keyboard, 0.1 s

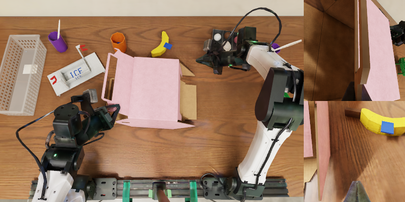R 195 713 420, -82 53 22, 22 -6 97, 0. L -111 630 195, 56 47 68, 67 -74 -4, 3. Camera 788, 1 94 33, 100 -1 0

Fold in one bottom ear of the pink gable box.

R> a5 f4 s2 L> x3
